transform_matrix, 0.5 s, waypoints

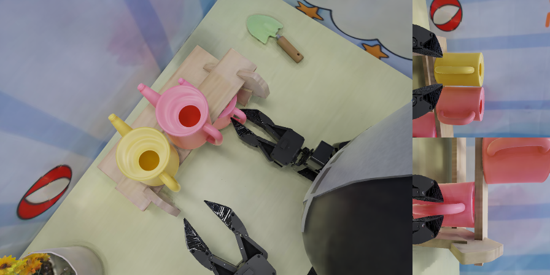R 264 -46 66, 99 5 -9, 5 -100 0, 21. L 196 181 209, 98 -16 -9, -16 -99 0, 44. Camera 210 140 764, 11 -14 -98, -77 -64 0
right matrix: 0.091 0.050 0.995 0.264 0.006 -0.999 0.049 -0.046 0.996 0.001 -0.092 0.066; gripper: 0.021
left matrix: 0.091 -0.161 0.983 0.196 -0.015 -0.987 -0.160 0.181 0.996 0.000 -0.092 0.209; gripper: 0.044

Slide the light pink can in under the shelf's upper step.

right matrix: 0.084 0.050 0.995 0.265 0.006 -0.999 0.049 -0.047 0.996 0.002 -0.084 0.067; gripper: 0.003
left matrix: 0.091 -0.162 0.983 0.196 -0.015 -0.987 -0.161 0.182 0.996 0.000 -0.092 0.209
